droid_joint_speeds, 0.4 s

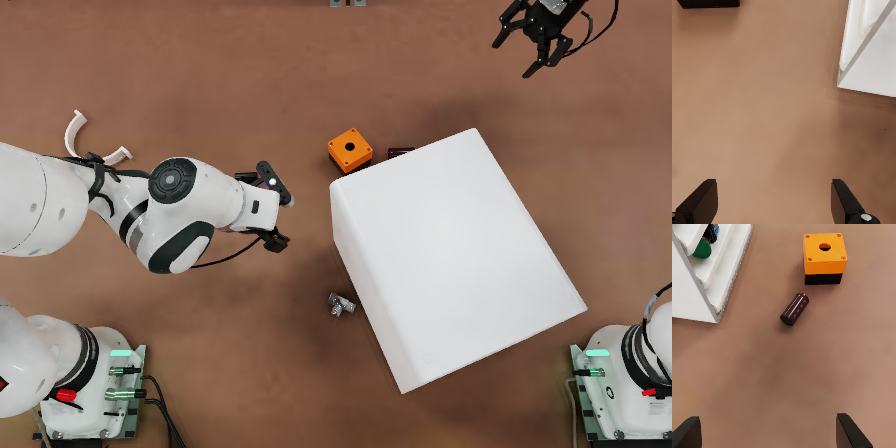R joints 4 26 4 -96 30 103 -127, 576 -322 207, -31 48 -82, 84 55 0, 89. L joints -41 -2 -17 -163 -13 179 12, 261 163 100, 18 -27 -94, -84 -55 0, 77. Camera -112 18 1019, 38 2 -93, 0 -100 -2

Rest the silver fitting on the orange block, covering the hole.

[0.00, 0.00, 0.00, 0.00, 0.00, 0.00, 0.00, 0.00, -0.15, 0.00, -0.24, -0.13, -0.08, 0.23, -0.16, 0.08]
